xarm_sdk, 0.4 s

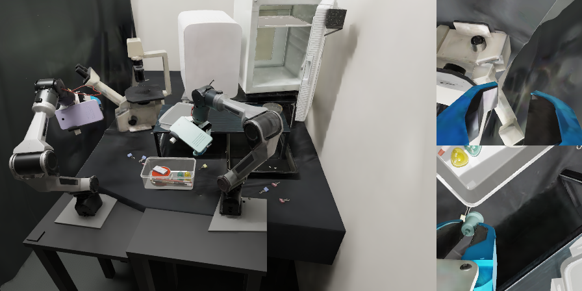R 195 -133 115, 29 19 -94, 52 79 32, 18. L 302 317 238, 73 7 -68, -28 94 -20, 34. Camera -714 -240 786, 81 2 -58, 3 -100 1
right.set_servo_cartesian([195.0, -132.9, 114.9, 161.1, 7.2, 144.3])
right.set_gripper_position(114)
left.set_servo_cartesian([302.4, 317.1, 238.0, -163.4, 45.1, -151.4])
left.set_gripper_position(213)

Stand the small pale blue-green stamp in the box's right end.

right.set_servo_cartesian([163.7, -72.4, 125.5, 165.5, 13.7, 179.6])
right.set_gripper_position(33)
left.set_servo_cartesian([302.2, 317.2, 237.9, -163.4, 45.1, -151.3])
left.set_gripper_position(218)
